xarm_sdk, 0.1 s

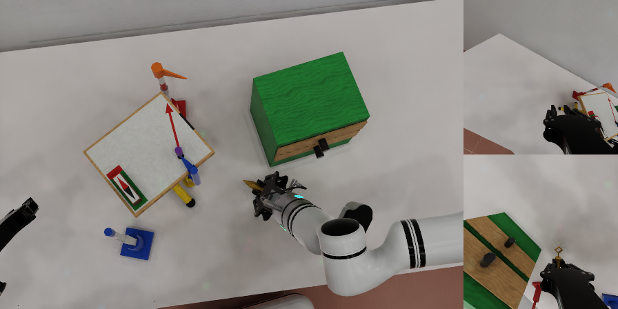R 327 -79 46, 46 18 -87, -74 62 -26, 14. L 341 296 231, 52 -8 -85, 30 -92 27, 27. Camera 171 13 935, 25 -6 -97, -23 -97 0
right.set_servo_cartesian([326.9, -79.3, 45.9, -163.5, 24.6, -123.2])
right.set_gripper_position(189)
left.set_servo_cartesian([341.4, 296.5, 231.0, 162.3, -26.9, 26.3])
left.set_gripper_position(365)

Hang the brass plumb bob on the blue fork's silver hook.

right.set_servo_cartesian([329.7, -73.1, 48.5, -158.8, 24.5, -112.8])
right.set_gripper_position(0)
